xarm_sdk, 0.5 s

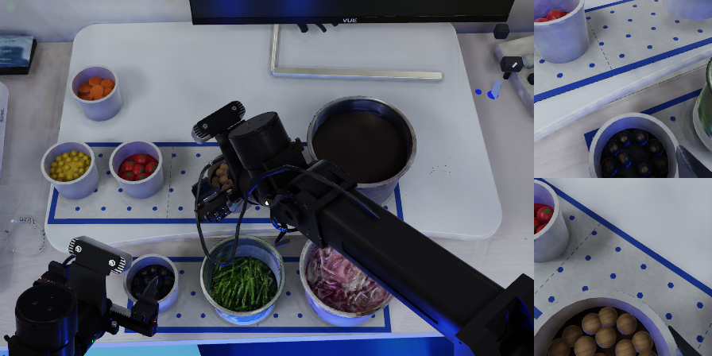R 446 37 101, 56 43 -71, 60 -80 -1, 78. L 313 182 59, 80 -32 -50, -37 -93 1, 87. Camera -2 -2 857, 50 -2 -86, -2 -100 1
right.set_servo_cartesian([446.0, 36.7, 101.1, -179.2, -44.9, 36.1])
right.set_gripper_position(751)
left.set_servo_cartesian([312.5, 182.5, 58.6, 179.1, -59.9, -21.0])
left.set_gripper_position(845)

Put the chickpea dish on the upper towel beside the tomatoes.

right.set_servo_cartesian([490.7, 80.0, 64.6, -179.8, -43.9, 38.4])
right.set_gripper_position(531)
left.set_servo_cartesian([312.4, 182.5, 58.5, 179.0, -59.9, -20.8])
left.set_gripper_position(850)
